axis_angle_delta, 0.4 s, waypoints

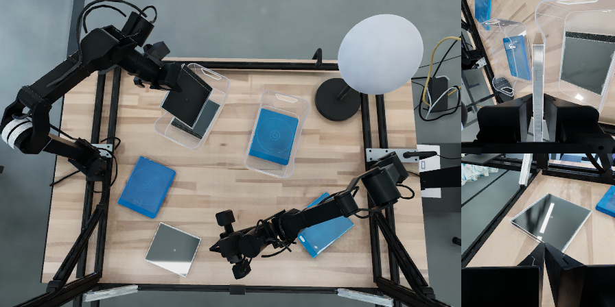R -248 73 77, -28 82 -50, 95 33 0, 0. L 194 181 211, -19 -66 -73, 30 67 -68, 10. Camera -146 25 1012, 20 0 -98, 2 -100 0

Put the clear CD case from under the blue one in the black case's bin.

right position: -0.8 1.2 0.1; rotation: 0.36 0.21 0.91 2.2
left position: 0.0 -1.8 -4.4; rotation: 0.91 -0.40 -0.12 6.2; gripper: 0.0
